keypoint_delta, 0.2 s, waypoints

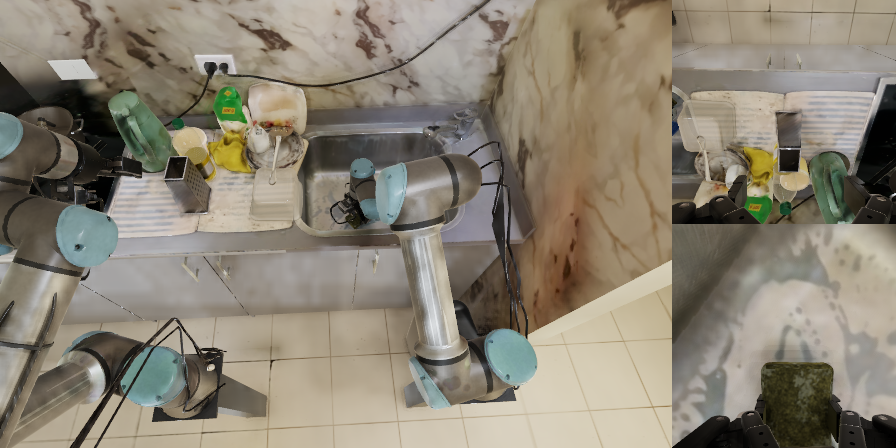R 79 1210 732, 0 100 0, -63 0 77, 54. L -471 607 477, -2 88 48, -100 0 -5, 88. Camera 1257, -1 86 50, 100 1 0

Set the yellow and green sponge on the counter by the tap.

R548399516481499537530499474
